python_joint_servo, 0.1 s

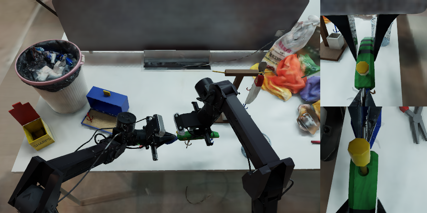R joints 21 120 123 -88 -17 -81, 374 -100 158, -8 29 -95, 97 23 -2, 24. L joints -29 103 58 21 47 18, 355 -24 160, 21 -94 -26, -97 -22 4, 3. Camera -1 6 867, 57 2 -82, 5 -100 1
right.servo_j([0.369, 2.102, 2.145, -1.537, -0.301, -1.409])
right.gripper.move(0.024)
left.servo_j([-0.500, 1.790, 1.017, 0.367, 0.821, 0.307])
left.gripper.move(0.003)

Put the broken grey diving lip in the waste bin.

right.servo_j([0.370, 2.099, 2.142, -1.535, -0.307, -1.409])
right.gripper.move(0.000)
left.servo_j([-0.498, 1.791, 1.013, 0.381, 0.825, 0.299])
left.gripper.move(0.024)
